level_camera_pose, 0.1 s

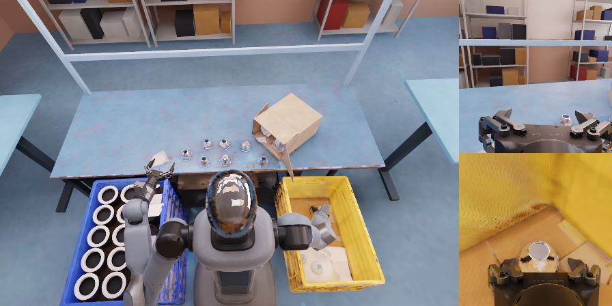R 603 1688 552, 31 83 46, 83 -1 -55, 86. L -350 1049 607, 23 23 95, 97 1 -24, 103. Camera 1298, -2 85 53, 100 2 0
R651922388531583546583499445086 L412762402523523595597501476103

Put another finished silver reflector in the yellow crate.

R650916389531583546584500445086
